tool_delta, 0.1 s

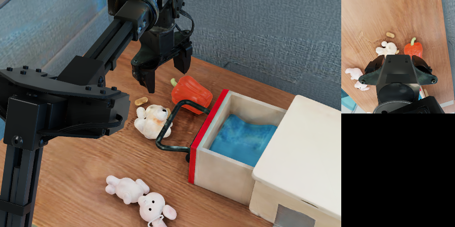R -10 512 494, 2 100 1, 78 -2 63, 56. Camera 602, 0 77 63, 100 0 0

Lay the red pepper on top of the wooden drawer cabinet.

R498514508502501495500
